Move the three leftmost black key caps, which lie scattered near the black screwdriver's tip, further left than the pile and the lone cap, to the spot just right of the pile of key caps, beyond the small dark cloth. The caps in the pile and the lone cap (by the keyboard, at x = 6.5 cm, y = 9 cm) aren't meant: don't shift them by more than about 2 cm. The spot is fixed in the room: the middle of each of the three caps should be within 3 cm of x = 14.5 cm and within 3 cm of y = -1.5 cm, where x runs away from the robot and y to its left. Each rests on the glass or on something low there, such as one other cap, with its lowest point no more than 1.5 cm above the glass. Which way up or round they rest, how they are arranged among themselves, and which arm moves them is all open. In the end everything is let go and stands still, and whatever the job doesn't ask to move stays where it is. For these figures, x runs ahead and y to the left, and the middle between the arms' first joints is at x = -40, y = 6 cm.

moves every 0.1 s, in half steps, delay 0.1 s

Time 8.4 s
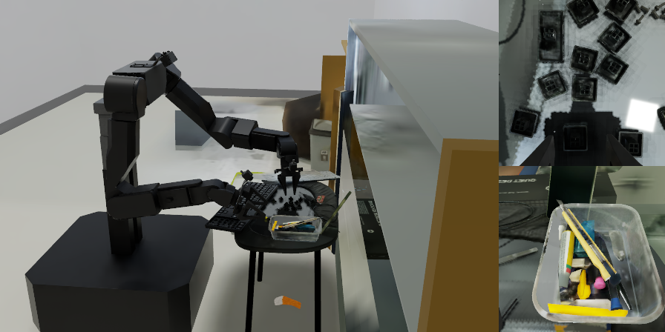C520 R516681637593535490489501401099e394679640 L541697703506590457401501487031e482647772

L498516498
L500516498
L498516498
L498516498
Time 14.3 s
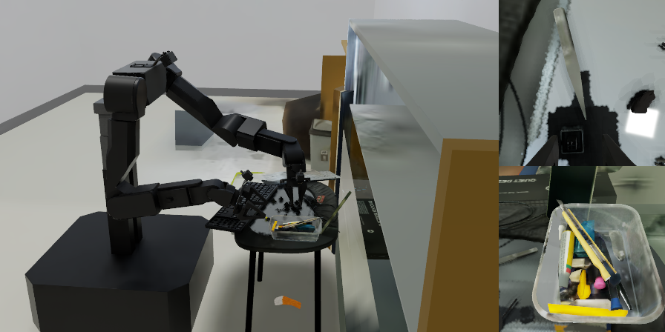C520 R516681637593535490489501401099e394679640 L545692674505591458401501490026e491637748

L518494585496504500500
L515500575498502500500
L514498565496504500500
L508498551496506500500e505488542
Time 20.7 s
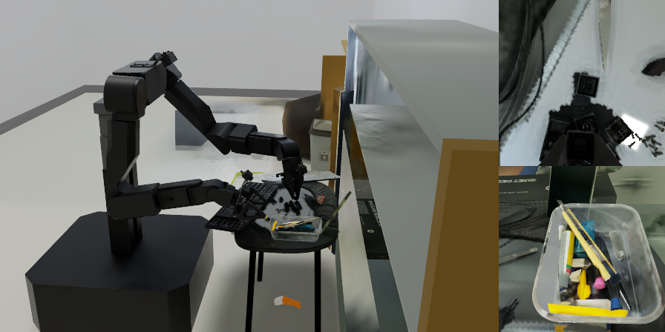C520 R516681637593535490489501401099e394679640 L544691681516591462408500462016e482650755

L469494427494480499490
L476492448494490501490
L484506468494494501490e497502490
L494516483496490498490e502498500
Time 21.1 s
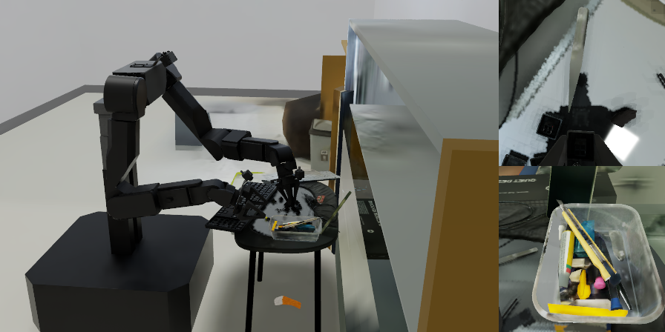C520 R516681637593535490489501401099e394679640 L541692671521590463414499450016e478653747

L489528491502496500490
L493524495500496502490
L494526497500494504490
L489520493
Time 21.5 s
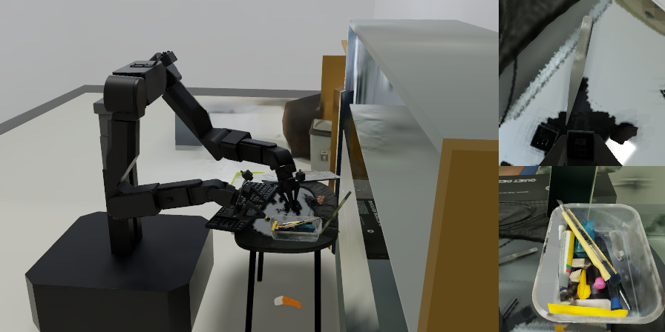C520 R516681637593535490489501401099e394679640 L541694669524590463416500445016e478653747

L487520491
L489520489
L487522489e504496500
L487522489e506494501
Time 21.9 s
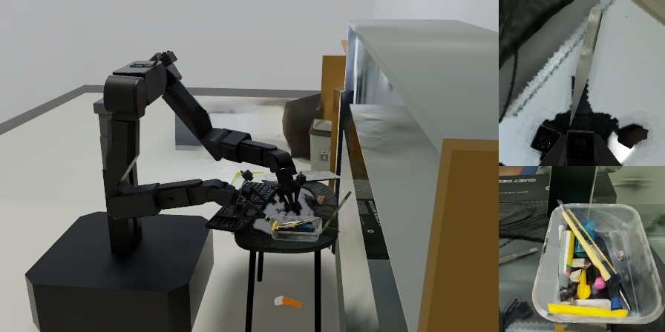C520 R516681637593535490489501401099e394679640 L541697669524590463417499444015e478653747

L491514495
L502506504
L504500504
hold
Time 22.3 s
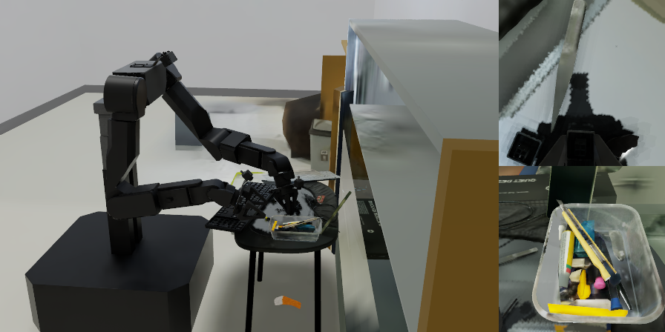C520 R516681637593535490489501401099e394679640 L539700668523590464416499445015e478653747

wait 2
L500504500
L500508500
L500508502500500500514
L498504500500500500512
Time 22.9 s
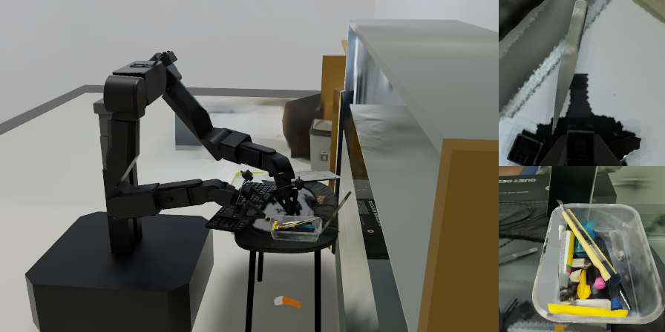C520 R516681637593535490489501401099e394679640 L539701668523590463417499445017e479653747

L498502500500500500509
hold
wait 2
L498480500
L498458500
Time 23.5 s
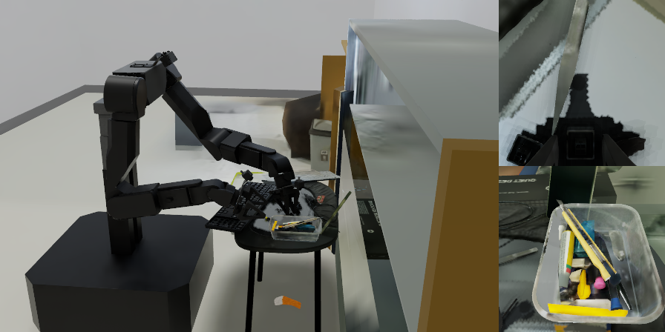C520 R516681637593535490489501401099e394679640 L539701669523590464417499445026e479653747

L496440519496514498500
L494434535494526497500
L504456566497524492500e513486581
L501476574497522494500e510488583
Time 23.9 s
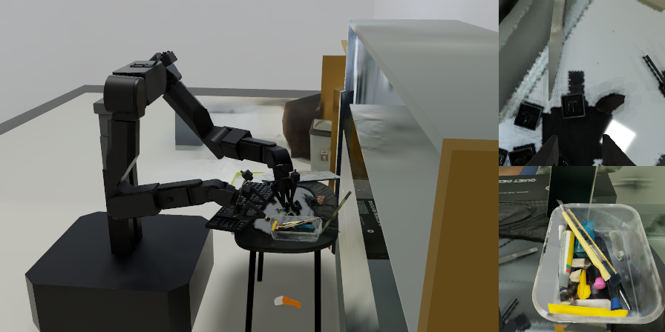C520 R516681637593535490489501401099e394679640 L536694674516591461411497455026e479652754

L491490576501524494500
L488492540498516496500
L484494538498518498505
L477498541498524500505
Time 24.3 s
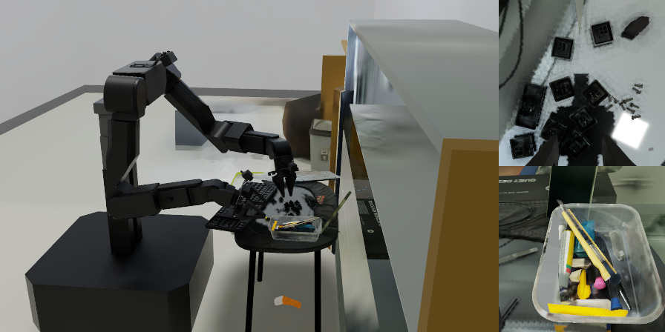C520 R516681637593535490489501401099e394679640 L535691688512590458404499471028e480650769

L486502556500518498500
L490502550500512498500
L487498526498510498500
L483502512498512500500
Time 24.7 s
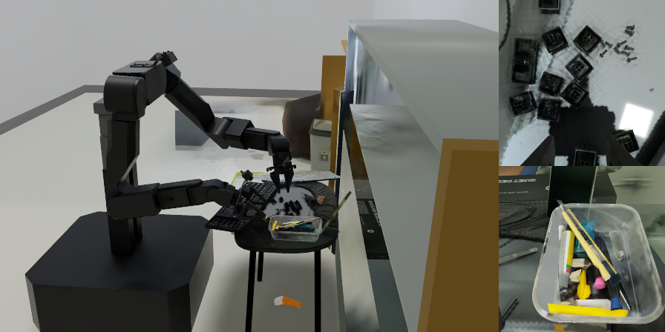C520 R516681637593535490489501401099e394679640 L534692698509590458402500479030e480648776

L485508510498514500500
L491508513498510500500
L496508517500506502500
L498510516502506502500
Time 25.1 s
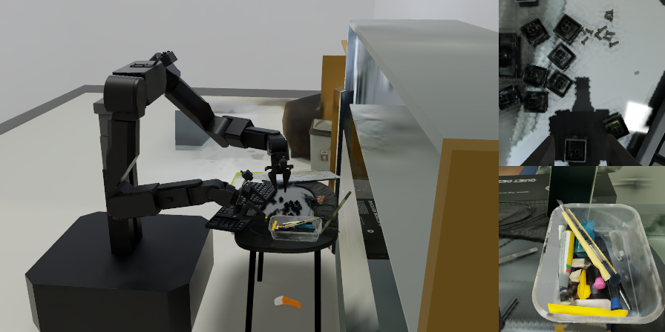C520 R516681637593535490489501401099e394679640 L532693700506590456401500488030e480647779

L500508514500506500500
L500506514500506500500
L502504514502504500500
L503504508
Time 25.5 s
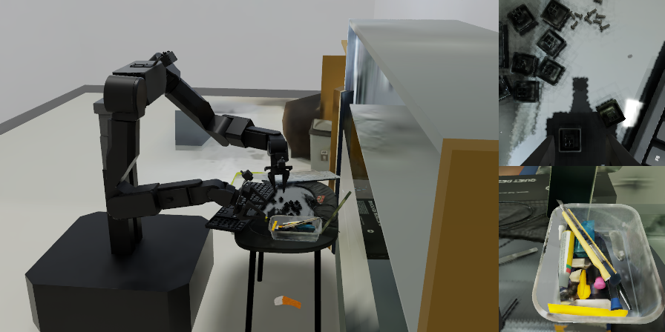C520 R516681637593535490489501401099e394679640 L531694703503590456400500493030e480647781

hold
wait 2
L504504500
L504510498
L502516496500502500500
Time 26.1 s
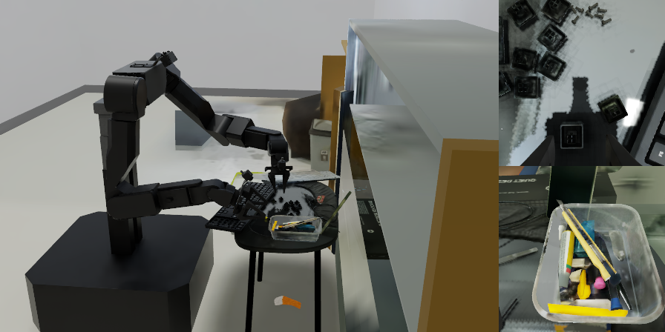C520 R516681637593535490489501401099e394679640 L532695703503590456400500493030e480646781

L499516492
L501516492
L501514488
L498508484
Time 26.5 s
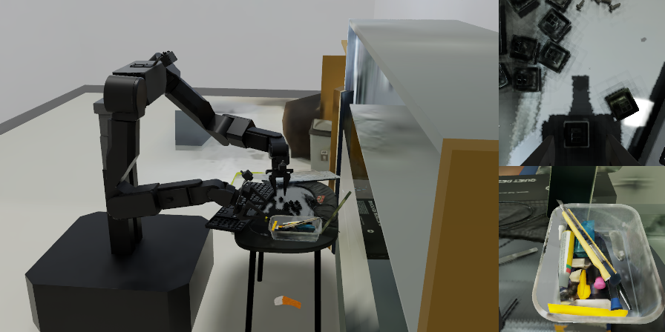C520 R516681637593535490489501401099e394679640 L532698704503590456400500493030e480646781

L496508482
L496510484
L496514486
L496516486
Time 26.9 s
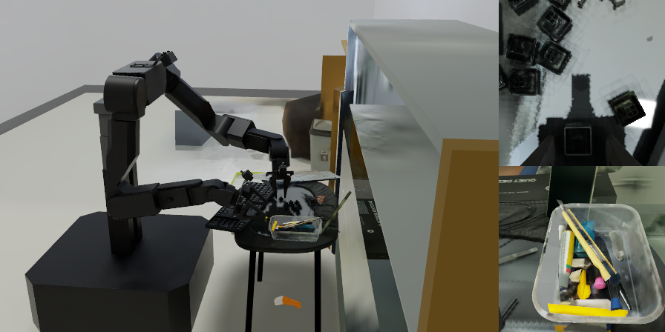C520 R516681637593535490489501401099e394679640 L532701704503590456400500493030e480646780

L494516487
L500500500
L500500500500500500500
hold
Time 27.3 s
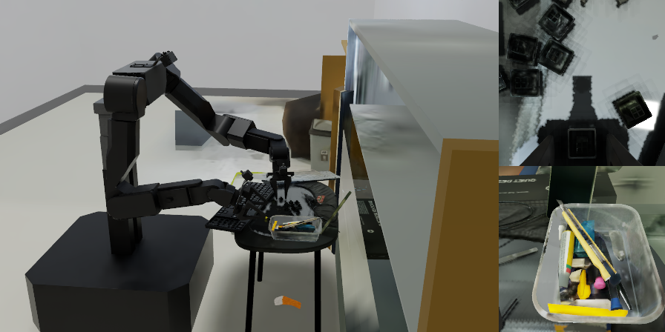C520 R516681637593535490489501401099e394679640 L533701704503590456400501494031e481646780

L498502496
L498502498
L498502496
L498502496500500500477
L498500498500500500477
